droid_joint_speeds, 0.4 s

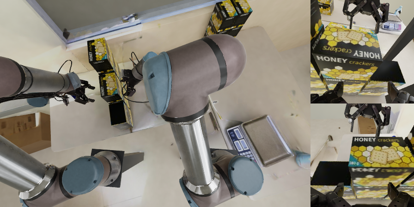R joints 116 -46 110 -163 -50 103, 438 226 344, -14 62 -77, 98 21 -1, 88. L joints 116 -55 121 -135 -128 -75, 399 404 342, -3 -66 -75, -96 -19 21, 88. Camera 83 1 1175, 29 4 -96, -1 -100 -4

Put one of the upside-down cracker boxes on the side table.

[0.02, 0.02, 0.10, -0.13, 0.00, 0.02, 0.00, 0.01, 0.03, 0.08, -0.05, 0.00, 0.01, 0.00]
